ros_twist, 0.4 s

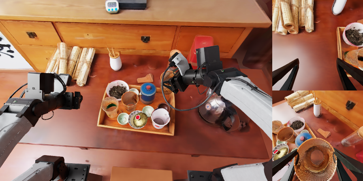R 375 -117 194, 44 62 -65, 81 -59 -2, 78. L 279 302 156, 60 -2 -80, -3 -100 0, 88. Camera -17 -1 709, 53 4 -85, 5 -100 -1

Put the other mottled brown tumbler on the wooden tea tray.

right_twist: {linear: {x: -0.002, y: 0.005, z: -0.049}, angular: {x: 0.00, y: 0.03, z: 0.00}}
right_gripper: {position: 0.072}
left_twist: {linear: {x: 0.000, y: 0.000, z: 0.000}, angular: {x: 0.00, y: 0.00, z: 0.00}}
left_gripper: {position: 0.089}
